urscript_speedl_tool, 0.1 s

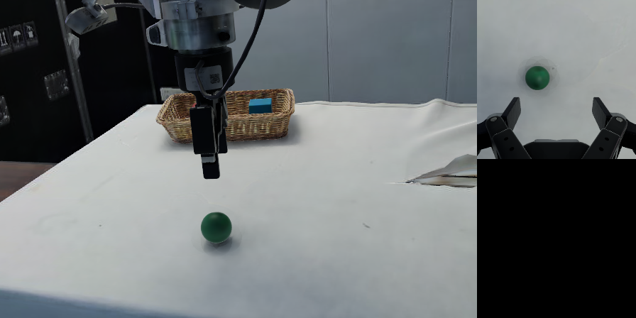R -57 286 676, 0 100 -1, 9 1 100, 88. Camera 388, -4 38 92, 100 9 0

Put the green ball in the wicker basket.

speedl(in_tool([0.008, -0.106, 0.060, 0.00, 0.00, 0.00]), a=5)
rq_move(0)
